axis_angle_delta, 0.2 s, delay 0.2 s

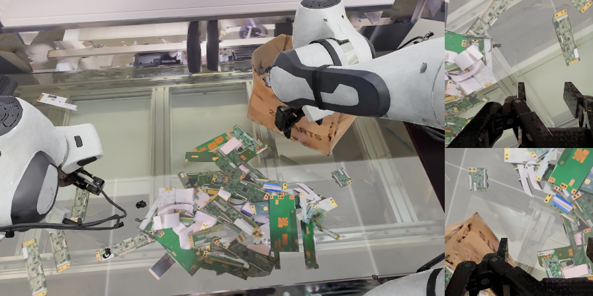R 438 -201 227, -10 -7 -99, -36 93 -3, 86. L 315 309 255, 22 1 -98, 47 88 11, 47. Camera -68 42 950, 54 -5 -84, -9 -100 0

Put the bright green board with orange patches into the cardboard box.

right position: -8.3 2.8 -7.7; rotation: 0.09 -0.25 -0.96 15.7; gripper: 8.6
left position: -2.3 -4.3 -11.1; rotation: 0.32 0.44 -0.84 27.6; gripper: 4.7
